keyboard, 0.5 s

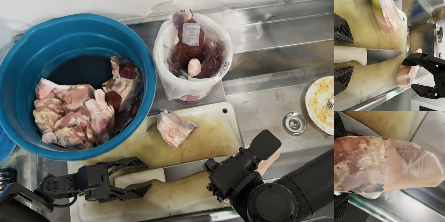R 156 821 56, 14 99 -3, 65 -12 -75, 87. L -52 827 87, 85 50 17, 19 1 -98, 45. Camera 854, 0 95 31, 100 0 0

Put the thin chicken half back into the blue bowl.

R> a1 r2 z7 L> r1 z9
